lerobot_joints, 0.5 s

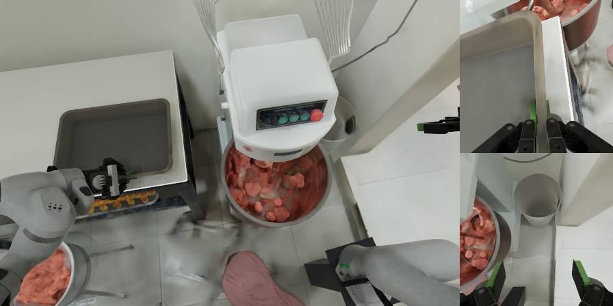R joints -7 -53 -28 -150 -9 128 -23, 351 -691 159, 51 1 -86, -2 -100 -2, 88. L joints -30 -18 12 -146 -52 144 126, 465 243 42, 23 -63 -74, -92 11 -37, 10. Camera 126 2 866, 37 -10 -92, -26 -97 0
{"right_j1.pos": -6.6, "right_j2.pos": -53.0, "right_j3.pos": -27.8, "right_j4.pos": -150.0, "right_j5.pos": -9.4, "right_j6.pos": 127.7, "right_j7.pos": -23.4, "right_grip.pos": 100, "left_j1.pos": -30.0, "left_j2.pos": -17.9, "left_j3.pos": 12.3, "left_j4.pos": -145.7, "left_j5.pos": -52.3, "left_j6.pos": 143.9, "left_j7.pos": 126.2, "left_grip.pos": 11}

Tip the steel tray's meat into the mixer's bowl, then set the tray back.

{"right_j1.pos": -6.6, "right_j2.pos": -53.0, "right_j3.pos": -27.8, "right_j4.pos": -150.0, "right_j5.pos": -9.4, "right_j6.pos": 127.7, "right_j7.pos": -23.4, "right_grip.pos": 100, "left_j1.pos": -30.6, "left_j2.pos": -16.3, "left_j3.pos": 12.4, "left_j4.pos": -146.0, "left_j5.pos": -54.4, "left_j6.pos": 146.5, "left_j7.pos": 130.4, "left_grip.pos": 0}
